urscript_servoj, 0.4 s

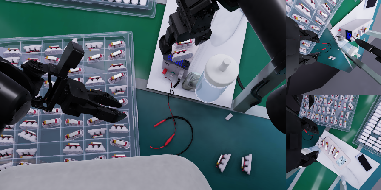R joints -83 -9 73 -43 -123 85 -53, 524 -75 196, 8 -2 -100, 47 -88 5, 74. L joints -6 30 -10 -124 23 80 -53, 336 66 148, 5 -80 -60, -71 -45 54, 41. Camera 150 -26 891, 31 5 -95, 16 -99 0
servoj([-1.4546, -0.1532, 1.2779, -0.7474, -2.1447, 1.4909, -0.9331]) # right
rq_move(52) # right
servoj([-0.0988, 0.5166, -0.1805, -2.1687, 0.3978, 1.4046, -0.9224]) # left
rq_move(142) # left

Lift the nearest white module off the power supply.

servoj([-1.4500, -0.1578, 1.2778, -0.7524, -2.1448, 1.4906, -0.9342]) # right
rq_move(51) # right
rq_move(140) # left
